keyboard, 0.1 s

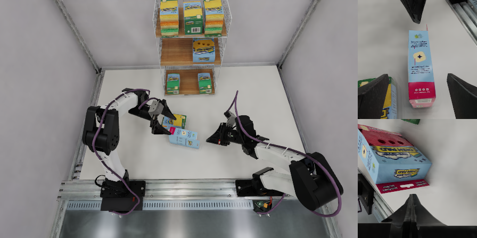R 110 854 369, -76 50 43, 61 76 21, 0. L -65 789 413, 94 21 -28, -29 -1 -96, 76. Camera 939, -3 87 49, 100 4 0

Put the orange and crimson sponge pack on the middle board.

L> s1 z10
